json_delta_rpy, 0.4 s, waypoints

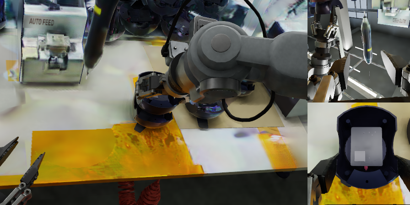R 576 -130 61, 44 -7 -89, -14 -99 1, 76. L 443 136 92, 74 -62 26, 64 77 0, 44. Camera -5 216 737, 61 -35 -71, -23 -94 27

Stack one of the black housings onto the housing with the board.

{"right": {"position": {"x": 3.8, "y": -25.3, "z": 26.2}, "rotation": {"roll": -0.1, "pitch": -0.6, "yaw": 0.1}, "grip": 0.62}, "left": {"position": {"x": 0.0, "y": 0.1, "z": 0.0}, "grip": 0.45}}
